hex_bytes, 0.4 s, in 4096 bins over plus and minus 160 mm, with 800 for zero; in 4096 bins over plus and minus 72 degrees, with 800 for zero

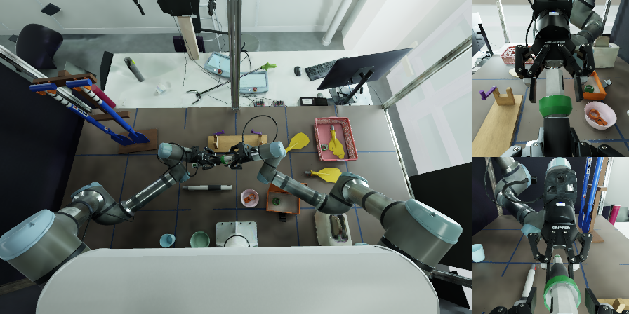R -62 991 314, -87 50 -2, -1 1 100, 67. L -111 1019 315, 82 57 0, 0 0 -100, 37. Camera 1276, -1 95 32, 100 1 0

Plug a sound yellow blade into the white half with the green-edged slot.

78C7F94057FB7C880232F800800800800800800FFC
